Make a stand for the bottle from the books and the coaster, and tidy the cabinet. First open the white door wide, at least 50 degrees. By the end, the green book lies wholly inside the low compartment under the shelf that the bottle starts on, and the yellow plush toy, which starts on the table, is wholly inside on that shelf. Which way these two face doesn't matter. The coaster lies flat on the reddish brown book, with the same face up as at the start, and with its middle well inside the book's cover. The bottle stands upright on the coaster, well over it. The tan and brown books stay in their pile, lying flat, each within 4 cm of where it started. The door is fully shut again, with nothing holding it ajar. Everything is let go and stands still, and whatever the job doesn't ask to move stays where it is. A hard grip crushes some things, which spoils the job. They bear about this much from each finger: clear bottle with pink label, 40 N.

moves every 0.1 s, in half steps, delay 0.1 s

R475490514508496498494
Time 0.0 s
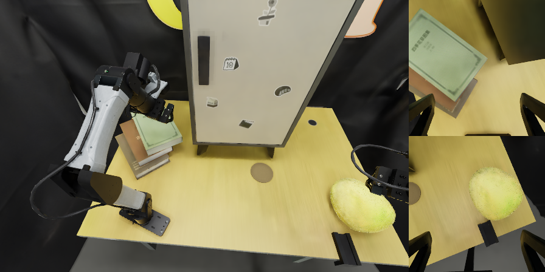C550 R620617307520588543590500457098 L458618379519589542592499460098

R450478528513494496494
R438470535520494496500
R434456538527496494488
R438454537529498493488
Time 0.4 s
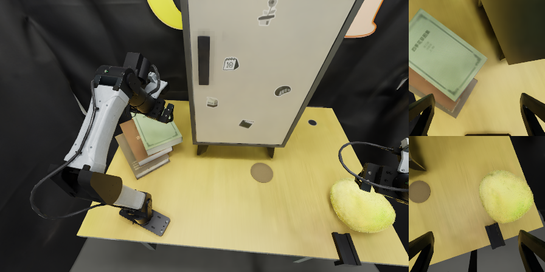C550 R612616311517586547593502463090 L458618379519589542592499460098

R437454542531498493494
R462464532524502495500
R464462534525504494500
R457458538528504496500
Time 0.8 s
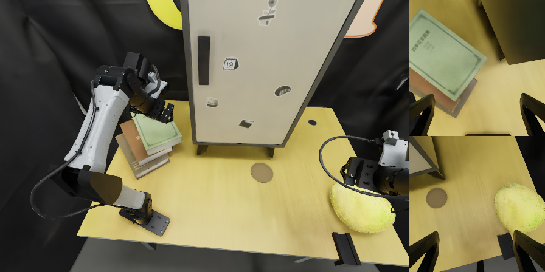C550 R601612316517581557595503468081 L458618379519589542592499460098

R440452545532500495500
R460458533528502496500
R464456532528506496488
R458454535530504497488
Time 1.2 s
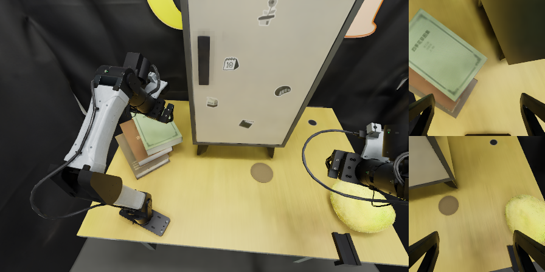C550 R591608321516575564596503473079 L458618379519589542592499460098

R439448541534500496493
R460456533529502498500
R462452534530504497500
R457450538531504499500
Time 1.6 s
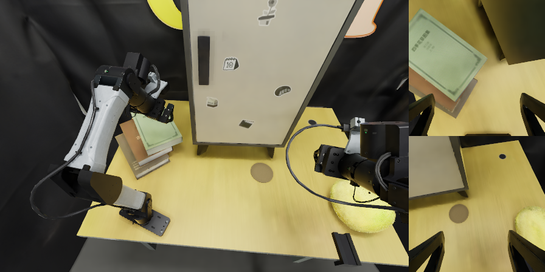C550 R582604325514568572597504478070 L458618379519589542592499460098

R440448543535502498500
R457458538527504500500
R460458539529506500493
R454456541529504500493
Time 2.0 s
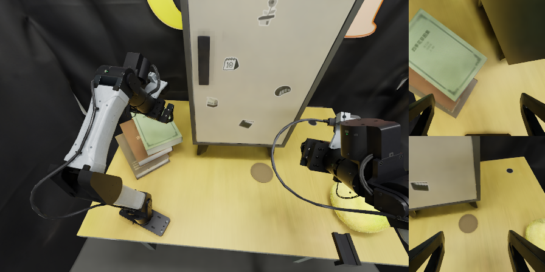C550 R573600329512560579598504482070 L458618379519589542592499460098

R436448544533500498500
R455458537527502500500
R455454538530504502500
R451448538532504503500
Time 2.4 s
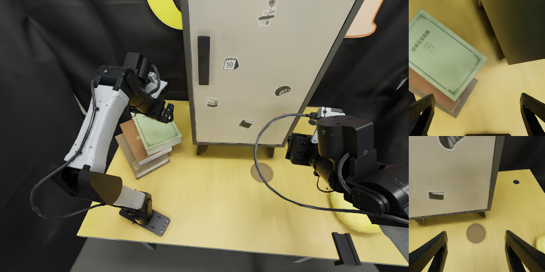C550 R563597334511552585599503486064 L458618379519589542592499460098

R430442540534502502500
R450454534528502502500
R452450533530504502500
R449436532532504503500
